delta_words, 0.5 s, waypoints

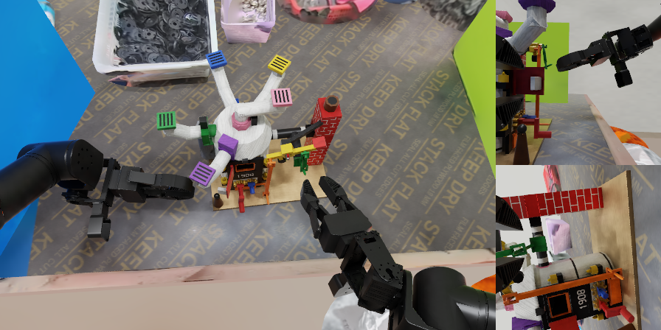R 137 694 280, -30 34 89, -95 -17 -25, 30. L -125 745 291, 100 0 -6, 0 100 0, 31. Camera 873, 0 91 42, 100 0 0

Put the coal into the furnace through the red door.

R right 10 up 12 near 1 tipnear 14 ccw 9 tipleft 12 open 1 L left 13 down 1 away 1 tipaway 0 open 1
